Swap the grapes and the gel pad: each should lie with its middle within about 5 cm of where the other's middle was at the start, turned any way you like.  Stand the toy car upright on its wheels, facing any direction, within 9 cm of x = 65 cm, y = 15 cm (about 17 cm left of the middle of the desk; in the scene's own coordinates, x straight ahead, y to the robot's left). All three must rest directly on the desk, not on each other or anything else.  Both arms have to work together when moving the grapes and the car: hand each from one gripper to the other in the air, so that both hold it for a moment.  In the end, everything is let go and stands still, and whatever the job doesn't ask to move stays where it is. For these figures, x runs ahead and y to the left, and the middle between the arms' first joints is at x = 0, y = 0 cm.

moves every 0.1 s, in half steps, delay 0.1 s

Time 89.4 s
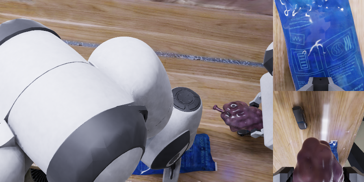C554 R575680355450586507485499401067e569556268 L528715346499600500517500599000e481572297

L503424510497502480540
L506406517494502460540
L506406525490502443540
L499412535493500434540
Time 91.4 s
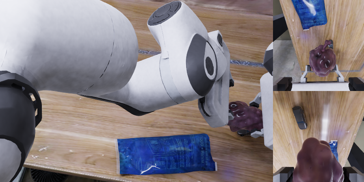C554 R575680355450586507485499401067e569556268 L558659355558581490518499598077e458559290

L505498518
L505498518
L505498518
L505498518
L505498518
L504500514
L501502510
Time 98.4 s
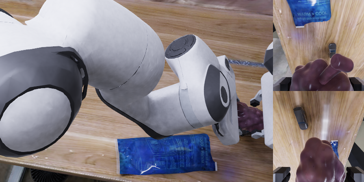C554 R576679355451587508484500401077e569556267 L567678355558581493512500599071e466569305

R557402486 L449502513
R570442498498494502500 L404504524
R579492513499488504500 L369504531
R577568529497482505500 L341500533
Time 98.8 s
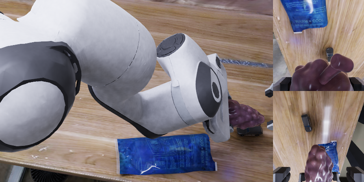C554 R583669356452587509484502401077e569555263 L560680359558581494511499599071e463568306

R573624546495476505500 L327496531
R571660557494472503500 L322494527
R572674567494470503500 L324492525
R557662561496476503500 L325492523
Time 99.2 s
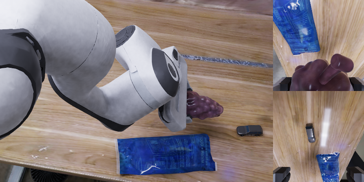C554 R592681360452587504492500400077e574560275 L535682367558581495511499599071e453564304

R540644555499480504500 L328494524
R512620539501486504500 L330494524
R490600530503490504500 L332494526
R479580521505494503487 L332494528
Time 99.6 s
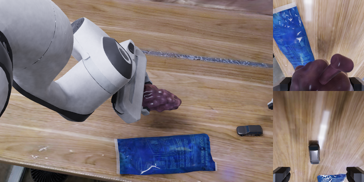C554 R597701365452587498500497400077e580571293 L509683373558582495511499599071e446561300

R476566514505496503487 L332496528
R479558511505496503500 L333496530
R481554509505496503505 L335498530
R485548508505496503500 L339504533
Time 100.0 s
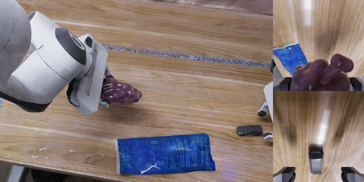C554 R592710367451587497501497400063e581576298 L482684380557582495510498599071e440560300

R487544508505498503500 L342508537
R489540508 L344522542
R491538507 L345536546497504496490
R495530507504496501500 L347554548497504496490
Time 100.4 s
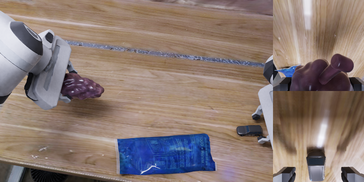C554 R590714367451587498500498400063e581578300 L457686385556583496510498599071e433562302

R497522507504496501500 L349566550495506497490
R501516508504496501500 L357570549495506497490
R501514508505496503500 L364570550495506497490
R501514506 L395570541495506497490
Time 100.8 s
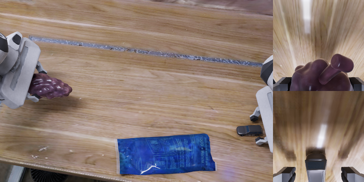C554 R589716367451587498501498400063e581579301 L434694390556583497510497599071e424568309

R501514506 L422568533495506497490
R501514506 L459568522495506497490
R501514506 L482566515495506497490
R501514504 L493554509496504499490
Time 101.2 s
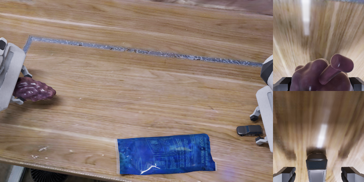C554 R589716367451587498501498400063e581579301 L422704394557582496510497599071e417576317

R501514504 L493542509
R503514504 L493532509
R503510504 L491526509
R503508504 L493518507
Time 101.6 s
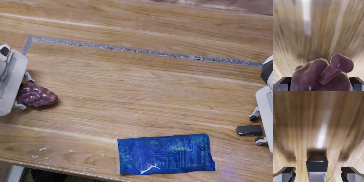C554 R589717367451587498501498400063e581580301 L422710394558581495511498599071e415580320

R503508504 L493512507
R503508504 L493508507
R502508502 L493504507
R502508502 L493504507
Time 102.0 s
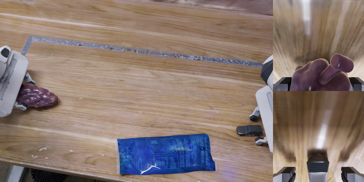C554 R589717367451587498501499400063e581580302 L422711394558581495511498599071e415581321

R502508502 L495504505
R502508502 L495504505
R502508502 L495506505
R502508502 L495506505
R502506502 L495506505
L495504505
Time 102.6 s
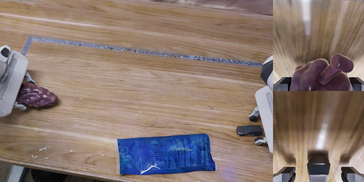C554 R589717367450587498502499400063e581580302 L422711395558581495511498599071e415581321

L495504505
L494504503
R502496498 L494504503
R502496498 L494504503
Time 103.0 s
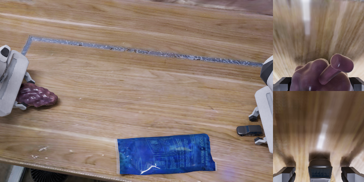C554 R589718368450587499502500400063e582581302 L422711395558581495511498599071e415581321

R500496498 L494504503
R500496498 L494504503
R499496496 L494504503
R499498496 L496504503
R499498496 L498504500
R499498496
R497498496
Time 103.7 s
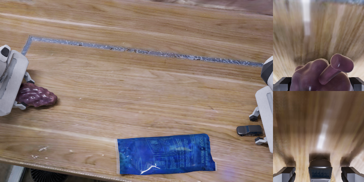C554 R590718368450587499502500400063e582581302 L421712395558582495512498599071e415581322

R497498496
R497498496
R499498496
R500498498
hold
R500498498500500500460 L500496500
R500498498500500500460 L500494500
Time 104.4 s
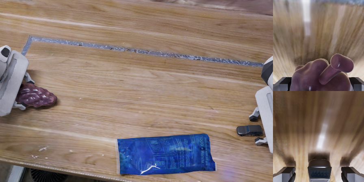C554 R590718368450586498502500400055e582581302 L421712395557582494512499599071e415582322

R500498498500500500460 L500494500498500498514
R500498498500500500472 L502496498498500498508
R500498498500500500472 L502496498498500498508
R500498498500500500472 L502496498498500498506
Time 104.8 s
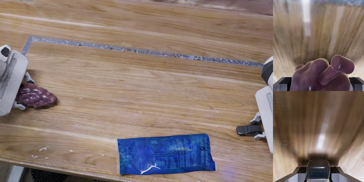C554 R590718368450586498502500400028e582581302 L421712395557582494512498599074e415582322

L502496498
L502496498
L502496498
L486476500
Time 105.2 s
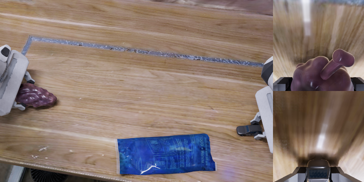C554 R590718368450586498502499400028e582581302 L421712395557582494513499599076e415582322

L472458502
R498470498 L456436504
R498444498 L446418504
R488400502 L462398501
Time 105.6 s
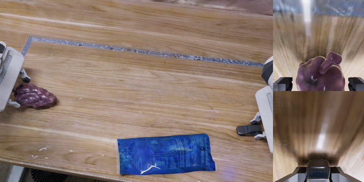C554 R589717368449586498502500400028e581580302 L417708396558581493513499599076e415580321

R478364503500502498490 L480386499
R437360513497506496490 L546398494
R398368519495508493490 L605416487500500502500
R358408526493510493490 L653434480
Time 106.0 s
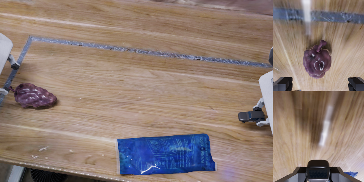C554 R586701371447585502501502400028e578573295 L415694398558581493513499599076e417574315

R335444532493512493490 L678444475
R327472537495514493490 L680448474500498502500
R330486542497516492490 L672450472
R337490545497518494490 L664448473503494504500
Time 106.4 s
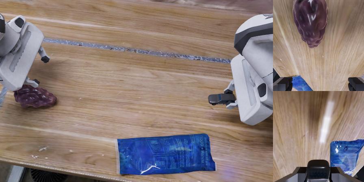C554 R561690377448585501498500400028e569567290 L441685397558581489517501598076e426568311

R339488549499520494490 L658448474505494503500
R348486556499520494490 L658448476505494503488
R351484562499518496490 L658450476505494503488
R375490558499516496490 L658450477505494503495
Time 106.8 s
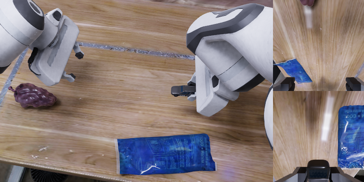C554 R537687382449586504492499400028e561567290 L467678395558581488519501598063e435564306

R398498553500516498490 L656452478502494502508
R439506541500512498490 L649454481502494502500
R470510533500510498490 L643456484502492502500
R490512528502510498490 L618462489504492501500
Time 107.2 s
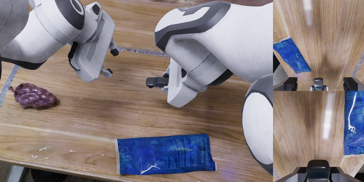C554 R522685386449586505488499401028e557568292 L491671393556582487520501598063e442562303

R495510523502508498490 L596468494504492499500
R495508521502508498490 L554480498504492499500
R495506519502508498490 L525488503504492497500
R495506519502508498490 L505494503502492498500
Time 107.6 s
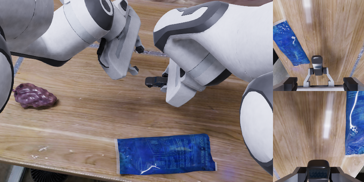C554 R522686387449586505487499401028e556569293 L506667391556582487521501598063e446562302

R495506519502506498490 L499498504502492498500
R495506519502506498490 L499498504502492498500
R495506519502506498490 L499498504502492498500
R495506519502506498490 L498498502502492498500
R495506519502506498490 L498498502502492498500
R495506519502506498490 L500498502502494500500
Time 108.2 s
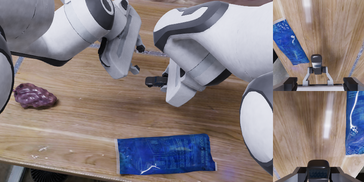C554 R522686387449586506487499401028e556569293 L506666391556582488520501598063e446562302

R492506515500506498490
R492506511
R493504505
R494502503
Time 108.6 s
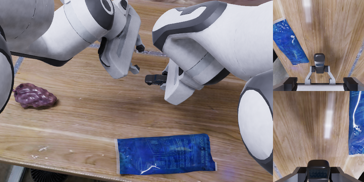C554 R522686389450586507485499401028e556570294 L506666392556582488519501598063e446562302

hold
L501500496
L499500494
L497500494
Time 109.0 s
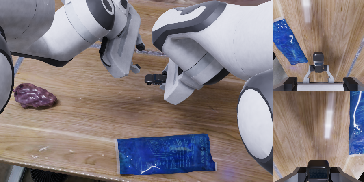C554 R521686389450586507484499401028e556570294 L507666392557582490518500598063e446562302

L495500495
L495500495
L495500495
L495500495
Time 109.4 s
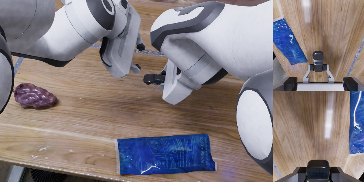C554 R521686389450586508484499401028e556570294 L507666392557582490518500598063e446562302

L497500494
L497500494
L499498496
hold
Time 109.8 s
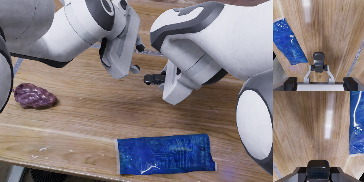C554 R521686389450587507484499401028e556570294 L506666392557582490517500599063e446561301

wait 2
L506528497
L511556494
L512554496
L522566499
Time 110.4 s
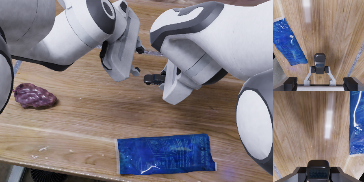C554 R521686389450587507484499401028e556570294 L506669391556582491516500599063e446562302

L529566502
L531564504502504498500
L529552504502506498500
L527546506502506498500
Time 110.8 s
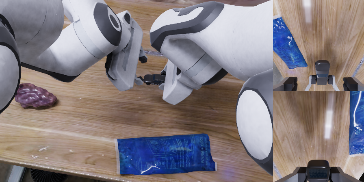C554 R521686389450587507484499401028e556570294 L509676389556582491515501599063e447564306

L525538509502504498500
L524534511
L524532511502504498500
L524530511502506498500
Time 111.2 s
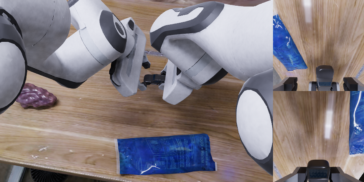C554 R521686389450587507484499401028e556570294 L511681389556582490515501599063e447566308

L524530513503506495500
L524528515503504495500
L524528515
L520524515
